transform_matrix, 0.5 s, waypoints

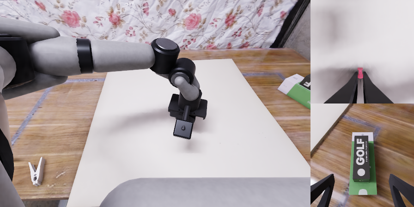R 401 -574 186, 71 35 -62, 44 -90 0, 75. L 359 -33 25, 0 0 -100, 29 96 0, 7. Base. Camera 65 59 425, 69 0 -72, 0 -100 0
right matrix: 0.554 0.442 0.705 0.401 0.273 -0.897 0.348 -0.574 0.786 0.000 -0.618 0.186; gripper: 0.075
left matrix: -0.958 0.287 -0.002 0.359 0.287 0.958 0.000 -0.033 0.002 -0.001 -1.000 0.025; gripper: 0.007
base: 0.000 0.000 0.000

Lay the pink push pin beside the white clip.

right matrix: 0.554 0.442 0.706 0.401 0.273 -0.897 0.347 -0.574 0.787 0.001 -0.617 0.186; gripper: 0.076
left matrix: -0.958 0.288 -0.005 0.358 0.288 0.958 -0.005 -0.036 0.004 -0.006 -1.000 0.056; gripper: 0.000
